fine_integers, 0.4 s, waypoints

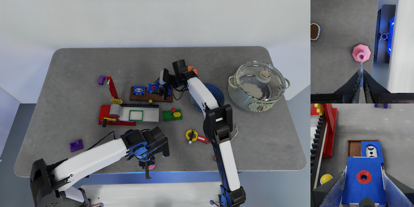R 527 -4 85, 12 80 -59, 99 -13 1, 46. L 161 23 137, 2 -14 -99, -100 -7 -1, 3. Camera -2 3 914, 47 -1 -88, -3 -100 0
52685,-428,8482,-17882,-15701,-9122,4582,16102,2273,13695,22302,-20736,1652,333

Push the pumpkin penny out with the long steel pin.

53658,367,5922,-17852,-15821,-8929,48,16095,2264,13697,22306,-20732,1641,0
